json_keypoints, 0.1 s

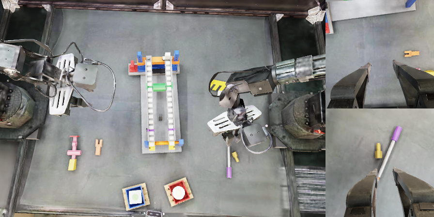R -86 -230 62, -53 -20 -82, -41 91 4, 23. L 2 188 173, 0 -40 -91, -100 -1 1, 35. Camera -209 -11 784, 29 0 -96, 3 -100 1
{"right": {"points": [-21.9, -205.7, 160.5, -77.2, -249.1, 61.1, -94.6, -210.4, 62.9]}, "left": {"points": [2.7, 236.6, 282.7, -25.2, 187.9, 173.1, 29.9, 188.3, 172.8]}}

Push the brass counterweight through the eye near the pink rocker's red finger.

{"right": {"points": [-21.0, -210.0, 151.2, -79.1, -256.7, 54.9, -95.4, -218.6, 55.1]}, "left": {"points": [2.7, 236.9, 282.7, -25.2, 188.0, 173.2, 29.9, 188.4, 172.8]}}
